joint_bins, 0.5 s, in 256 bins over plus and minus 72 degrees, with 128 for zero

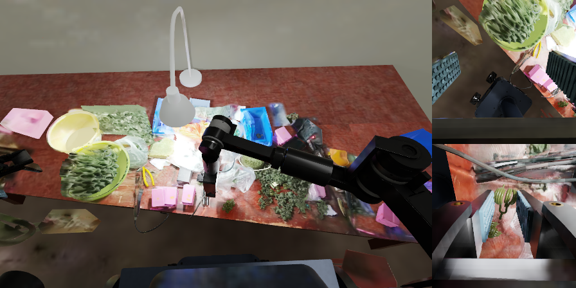R joints -7 104 -51 80 86 -14, 379 19 94, 6 -1 -100, 98 -17 6, 24. L joints -54 -2 -111 77 -125 117, 297 489 419, 29 1 -96, 62 -77 18, 84. Camera 65 18 946, 52 -2 -85, -4 -100 0

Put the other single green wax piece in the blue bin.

140 109 118 131 127 112 0 128 128 128 128 128 128 255
